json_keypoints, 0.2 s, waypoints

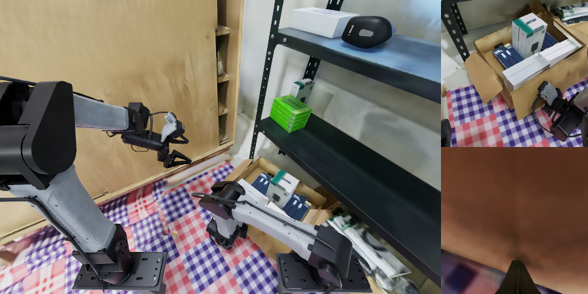R 278 -107 49, 73 -47 -50, -44 -88 19, 0. L 331 123 488, 18 -81 -55, -97 -23 2, 98. Camera -99 -5 931, 71 1 -70, 1 -100 -1
{"right": {"points": [190.9, -51.2, 108.4, 282.8, -98.7, 46.7, 274.0, -116.3, 50.5]}, "left": {"points": [309.2, 220.6, 554.1, 274.0, 109.3, 488.9, 388.6, 136.6, 486.9]}}

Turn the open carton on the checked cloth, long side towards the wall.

{"right": {"points": [216.2, -58.0, 121.9, 309.6, -118.4, 75.8, 298.7, -134.7, 79.3]}, "left": {"points": [309.1, 220.5, 554.0, 273.8, 109.3, 488.8, 388.7, 136.6, 487.0]}}
